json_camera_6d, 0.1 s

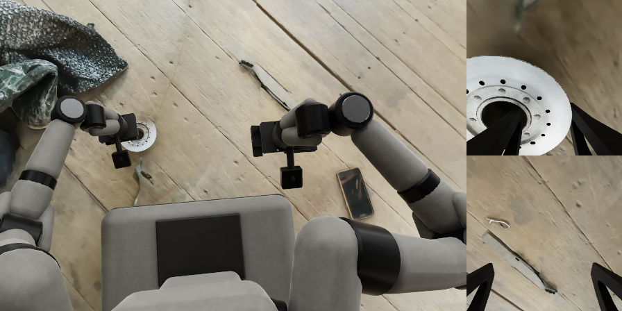R 106 -26 749, -3 17 99, -99 9 -4, 89. L -315 -56 941, -6 20 98, -97 20 -10, 41. Camera 971, 6 -19 -98
{"right": {"position": [0.106, -0.026, 0.749], "rotation": [0.096, 0.982, -0.164, -0.995, 0.090, -0.045], "gripper": 0.089}, "left": {"position": [-0.315, -0.056, 0.941], "rotation": [0.215, 0.960, -0.180, -0.975, 0.200, -0.098], "gripper": 0.041}}

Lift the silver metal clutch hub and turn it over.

{"right": {"position": [0.106, -0.026, 0.749], "rotation": [0.096, 0.982, -0.164, -0.995, 0.090, -0.045], "gripper": 0.089}, "left": {"position": [-0.315, -0.055, 0.942], "rotation": [0.224, 0.958, -0.180, -0.973, 0.209, -0.100], "gripper": 0.000}}
